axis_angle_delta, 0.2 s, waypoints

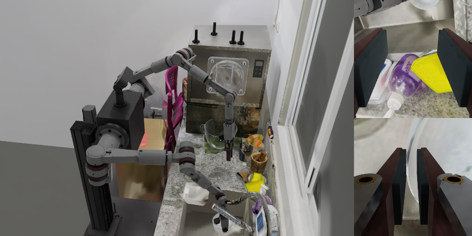R 647 -167 53, 11 21 -97, -21 96 19, 8. L 633 -27 469, 10 -30 -95, 21 94 -28, 38. Base. Head 3 41. Camera 571 -1389 1631, -13 81 -56, 99 16 0

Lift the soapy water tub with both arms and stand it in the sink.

right position: 0.2 0.0 0.0; rotation: 0.52 0.22 -0.82 0.2; gripper: 0.0
left position: -0.1 0.0 0.0; rotation: 0.28 -0.86 0.43 0.5; gripper: 4.0
base: 0.0 0.0 0.0
head: -0.1 -0.6
